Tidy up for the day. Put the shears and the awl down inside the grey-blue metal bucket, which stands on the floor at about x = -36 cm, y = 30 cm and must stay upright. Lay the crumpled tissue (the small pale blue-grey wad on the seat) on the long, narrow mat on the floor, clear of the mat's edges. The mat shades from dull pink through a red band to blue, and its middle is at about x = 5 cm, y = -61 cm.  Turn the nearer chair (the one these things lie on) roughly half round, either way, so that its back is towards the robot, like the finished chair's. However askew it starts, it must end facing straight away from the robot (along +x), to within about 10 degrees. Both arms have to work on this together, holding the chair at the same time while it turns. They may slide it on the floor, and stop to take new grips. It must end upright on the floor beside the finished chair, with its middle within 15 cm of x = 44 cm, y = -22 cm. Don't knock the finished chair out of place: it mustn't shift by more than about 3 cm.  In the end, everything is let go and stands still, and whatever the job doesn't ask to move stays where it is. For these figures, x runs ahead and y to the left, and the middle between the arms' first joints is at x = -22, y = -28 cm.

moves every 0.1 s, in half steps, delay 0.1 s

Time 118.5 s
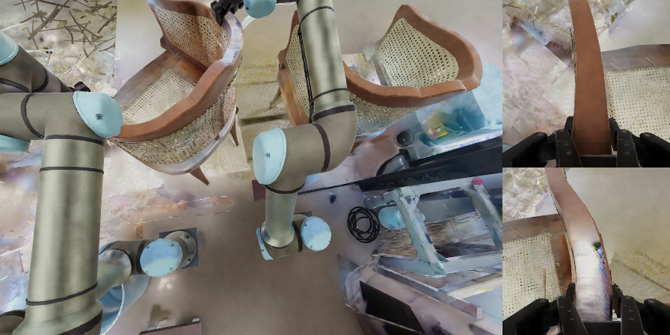C574 R487639421473592528576502565047 L384644327476595519566502575044

R532500508498506502490 L511486527500506502490
R528500506498508502490 L502492532500508500490
R522500503500508500490 L496496532500508500490
R518500501500508500490 L492498532500508500490
R518500503500508500490 L490498531500508500490
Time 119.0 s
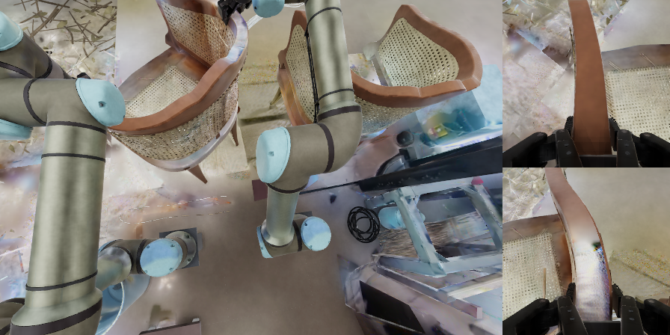C574 R492639422473592529579504561046 L385641333475595520569503572044

R518500503500508500490 L492498532500508500490
R516500501500508498490 L492500532500508500490
R518500501500510498490 L492500532500508500490
R518500501500510498490 L492500532500508498490
R518500501500508500490 L492500532500508498490
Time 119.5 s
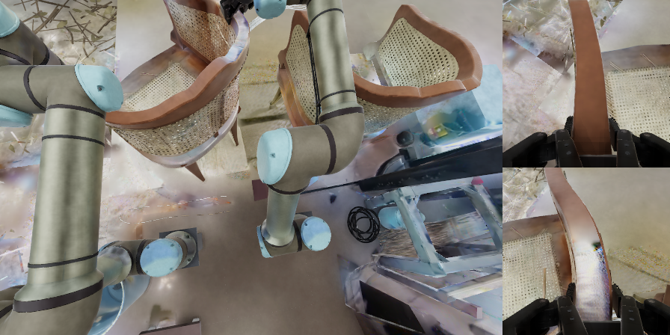C574 R495639423475592531583504556047 L382641340476595521573504568045

R518500501500508500490 L494498532500508498490
R518500503500508500490 L494498534500508500490
R518500501500510498490 L494500532500508500490
R516500501500508498490 L494500532500508500490
R518500499500508500490 L496500532500508498490
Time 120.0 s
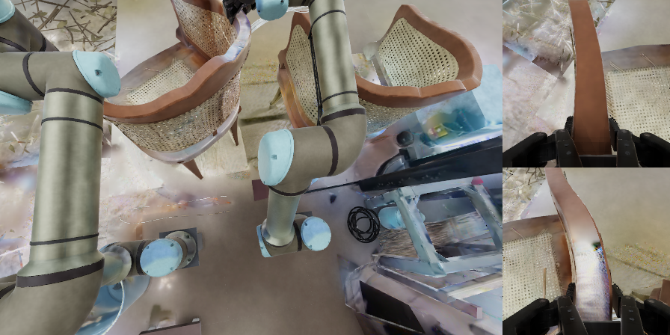C574 R498639423477592532586504551047 L380641347477595522577504563044

R518500501500508500490 L496500532500508498490
R518500499498508500490 L496500532500508500490
R516502501498508498490 L496500532500508500490
R518502499500508498490 L496500534500508500490
R518502501500510498490 L498500534500508498490
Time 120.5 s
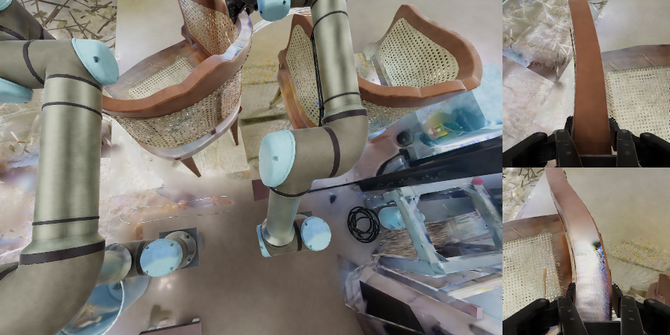C574 R500639423478592533588504547046 L378641354479595524581504559044

R518500499500510500490 L498500532500508498490
R518502501498510500490 L498500532500508500490
R518502499500508500490 L498500534500508500490
R518502499500508500490 L498500534498508500490
R518500499500508500490 L500500532498508498490
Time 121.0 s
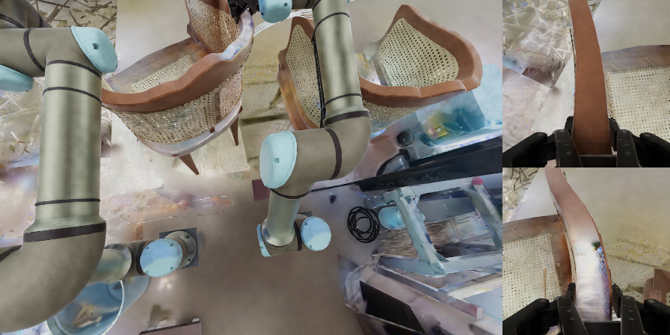C574 R503639423480592535591504541046 L377641362480595525584503554044

R514502499498508498490 L498502532500508498490
R512500499498508498490 L496502532500508498490
R508500498498508498490 L492506532500508498490
R504500498500508498490 L488508531498506498490
R498502500500506496490 L487510523
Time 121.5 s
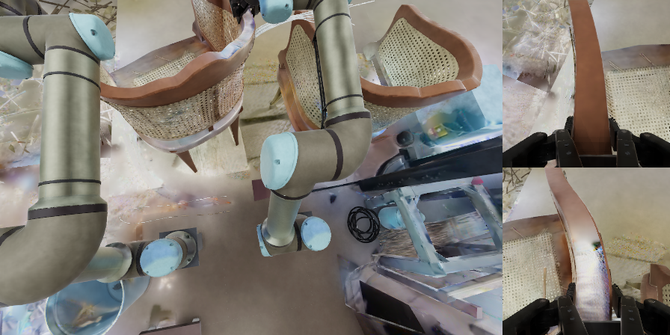C574 R505639423483592535593504536046 L376642369482595526587503549044

R496502502500504496490 L487510517500504498490
L494506506
L500504502
R504502498 L502502498
R504502498
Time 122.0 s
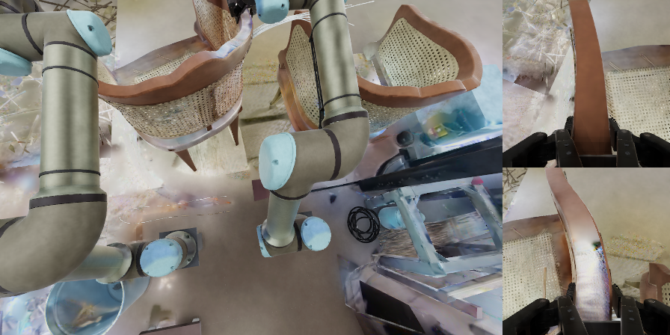C574 R503639423485592536594503534046 L373643372484595527588502547044

R504502500
R504502500
R504502500
R504502498
R504502498
R504502498
R504502500
R504502500
R504502498
R498502500 L498504500
R492500500 L492508500498500498490
R490500499500502496490 L488510499
R490500499 L490510499
R494502500 L494506500
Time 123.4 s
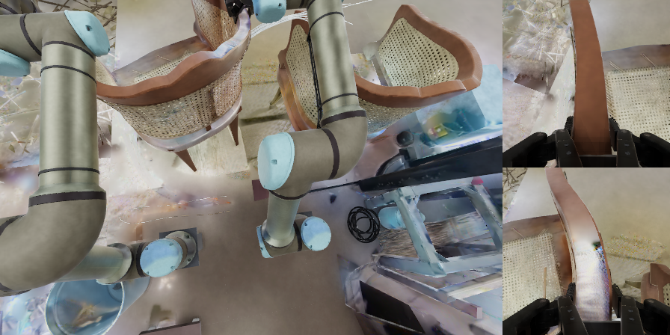C574 R501638423486592536594502534046 L371645372484595526588502547045

R494502502 L494506500500500498490
R496502500 L496506500
R496502502 L496506500
R496502502 L496504502
R496502502498500498490 L494504502500502498490
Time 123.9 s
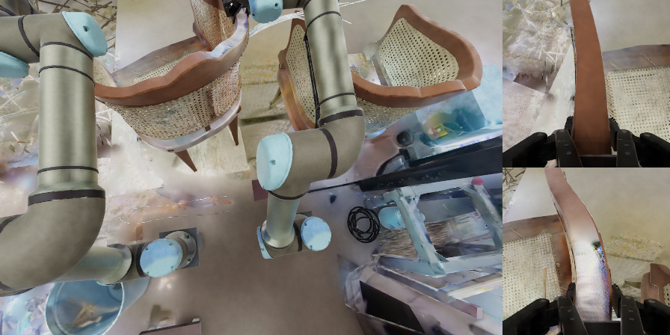C574 R500638423486592536594501534046 L370646372485595526588501548045

R496500500 L496504500
L498502500
R500498496 L498500494
R498494492502500498490 L498500492
R497492484 L495498484502500498490
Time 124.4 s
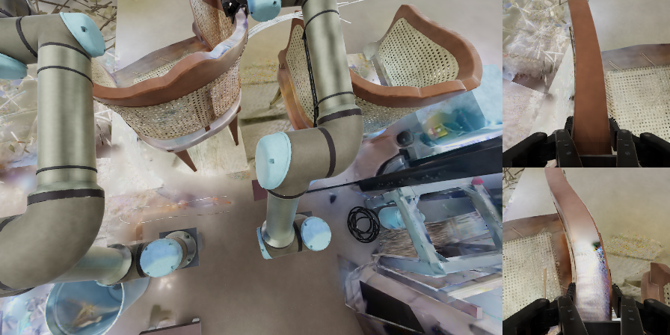C574 R499638423487593535594500534046 L369646371486595526588500547044

R495488478504500498490 L493498478
R496486472 L495496476504500498490
R498486470504502500490 L495496478
R504486464504504500490 L499498482502502500490
R510486461504506500490 L501498490502506500490
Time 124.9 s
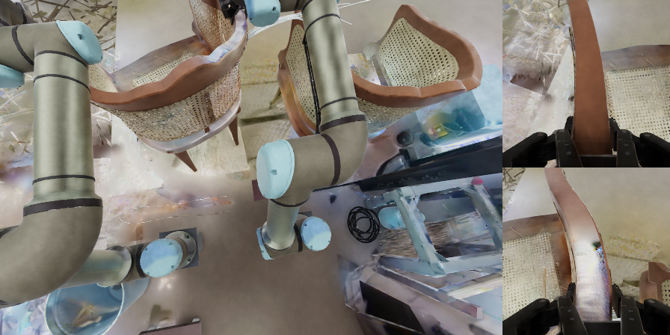C574 R499636418488592538594499533046 L369646368487595529589498546044

R518492465502508500490 L506498500502508500490
R522496469500508500490 L508500508500510500490
R526498473500510500490 L511500515498508500490
R526498473498510500490 L513500517498510500490
R526498471500510500490 L513500517500508500490
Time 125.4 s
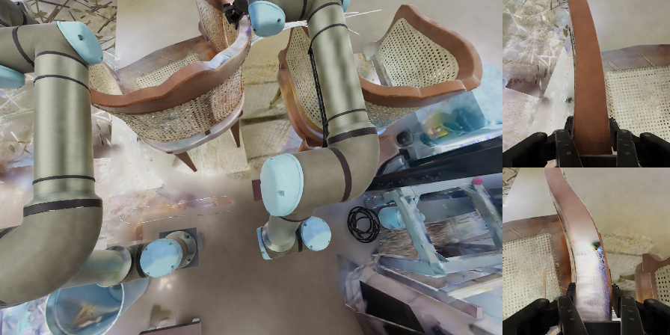C574 R504635412491591540596498527046 L370646370489595530591497541044

R526498471500508500490 L513500517500510500490
R528498470500508500490 L513500517500510500490
R524498471500508500490 L513500517498510500490
R524498469500510500490 L513500515498510500490
R524498471500510500490 L513500517500510502490
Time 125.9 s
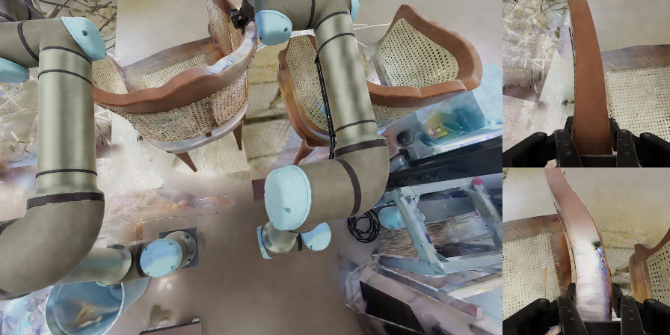C574 R509635406494591540598498520046 L374646374492595531594497534044

R524498471500510500490 L515500515500510502490
R524498471500510500490 L515500515500508502490
R522498469500510500490 L515500515498508500490
R522498469500510500490 L515500515498508500490
R522498467500508500490 L515500515500510500490
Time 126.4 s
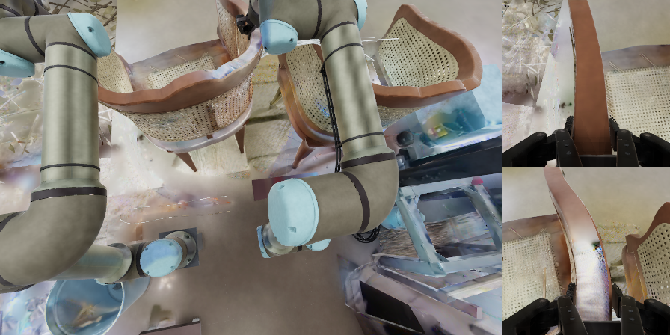C574 R515635400497591541599498512046 L377646378493595532596497527044

R522498467500508500490 L515500515500510500490
R522498467500508500490 L515500515500510500490
R520498469500510500490 L515500515498510500490
R520498467500510500490 L515500513500510500490
R520498467500510500490 L517500515500510500490
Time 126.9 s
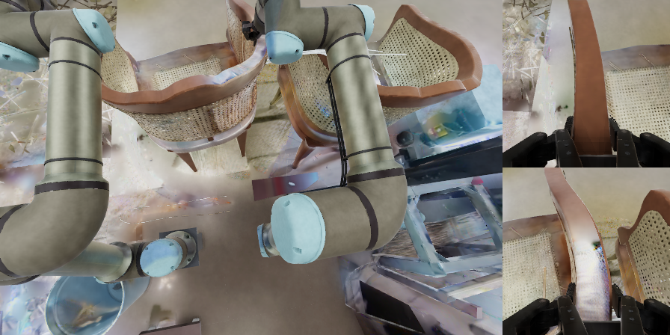C574 R520635394500591541600498505046 L381646381496595532598497520044

R520498467500510500490 L517500513500510500490
R520498467500510500490 L517500513498508500490
R518498467500510500490 L517500513498508500490
R518498465500508502490 L517500513498508500490
R518498465500508502490 L517500513500510500490
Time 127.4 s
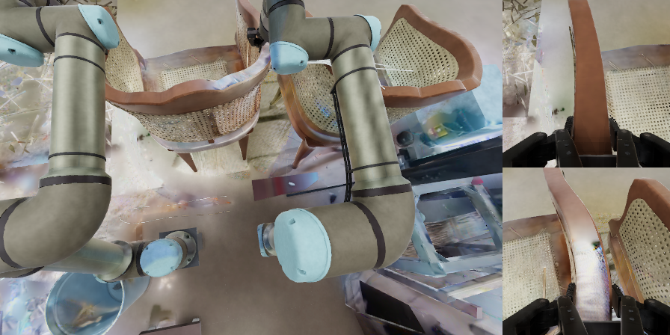C574 R524635387503591540600498498047 L385646385499595532599497513044

R516498465500508500490 L517500511500510500490
R518498467500510500490 L519500513500510502490
R518500469500510500490 L521500515498510502490
R520502473500508502490 L523500517498508502490
R519504479500508502490 L521500517498508502490
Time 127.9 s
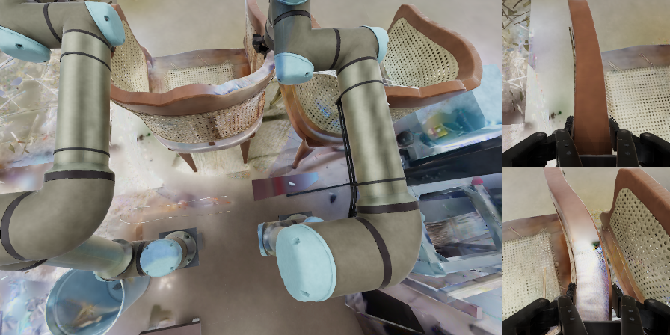C574 R529635380506591540600498490046 L389646388501595532600497505044

R517506489 L519500515
R512506497498504502490 L515502515498504502490
R506504500 L508500506
hold
hold
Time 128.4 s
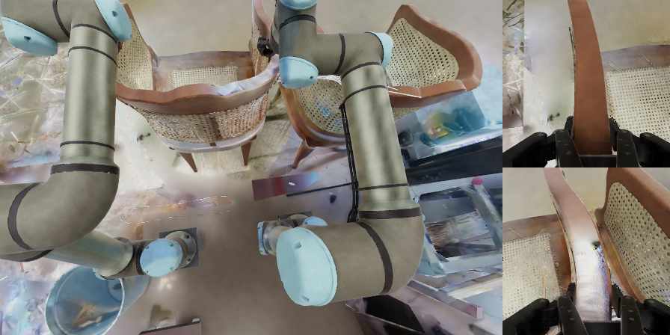C574 R532636379506592539599499487046 L393646392501595531600498502044

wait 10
R500500500 L502500500
R504502504 L504500502
R504504506 L504500504
R504504506498500502490 L504500504498500502490
R504502504 L504500504
R504502504 L504500504
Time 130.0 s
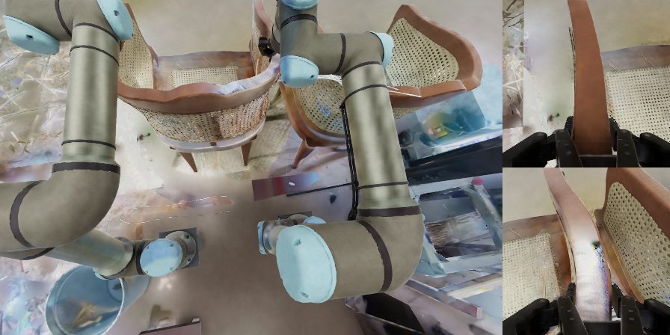C574 R533637380506592538599499487046 L394646393501595531600499502044

R502502502
R502502504 L502500502
R502500502500498502540 L500500500498500502540
R500500502500498502540 L500500500498500502540
R498498500500498502540 L498500500498500502540
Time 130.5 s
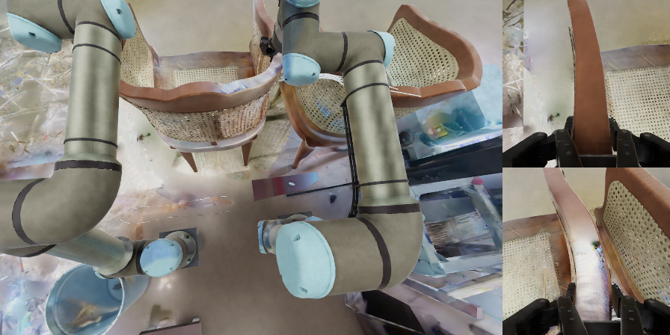C574 R534638381505593537599500487050 L395646393500595530600499502049

R498498500500500500534 L500498500500500500535
R498496498500500500521 L500496500500500500522
R498494498500500500508 L500494500500500500510
R499480490 L500480494
R497464486 L499466490
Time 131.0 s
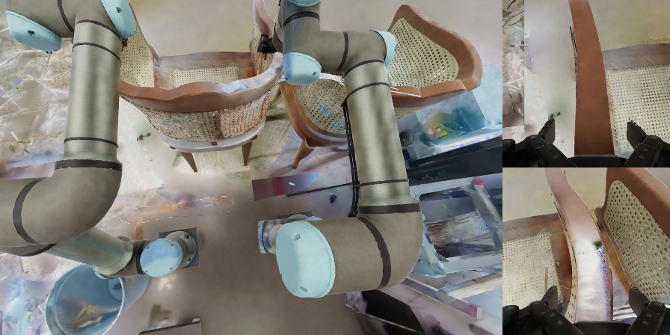C574 R534638380505593537599500487088 L395646393500596529600500502088

R495436476 L499438480
R494420470 L499416476
R496408472 L499404478
R497410478 L499406484
R499426488 L499424490
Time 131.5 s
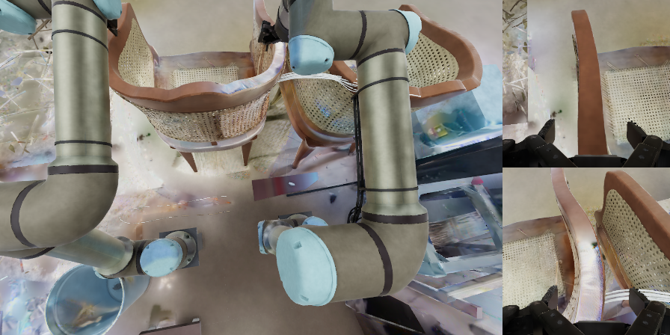C574 R533622375505593537599500488088 L395630389500596529600500502088

R498446492 L500446494
R498474496 L500474496
R498488498 L500488498
hold
hold
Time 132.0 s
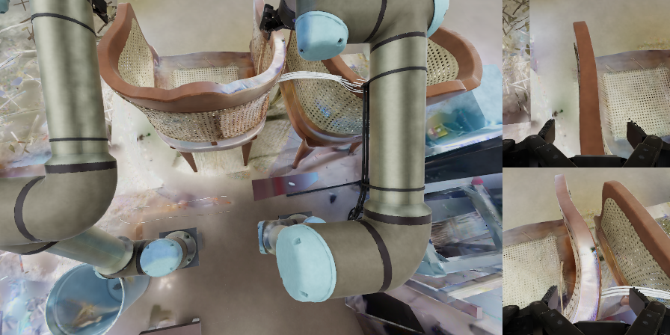C574 R533613374505593538599500488088 L395621388500596530600500502088

hold
hold
hold
hold
hold
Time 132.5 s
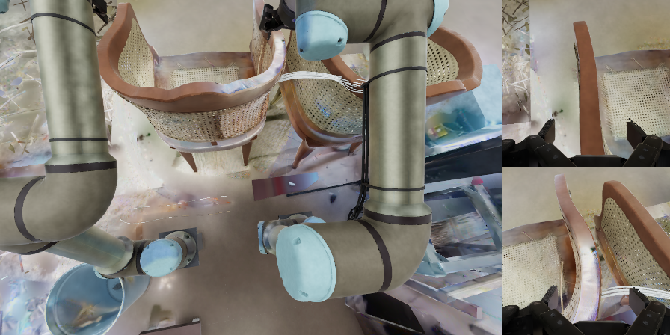C574 R533613374505593537599500488088 L395621388500596530600500502088

hold
hold
hold
hold
hold
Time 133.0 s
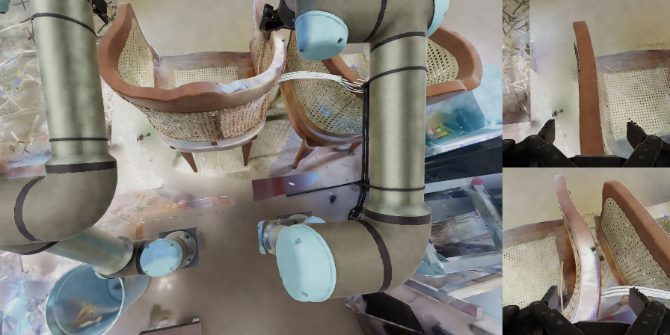C574 R533613374505593537599500488088 L395621388500596529600500502088

done
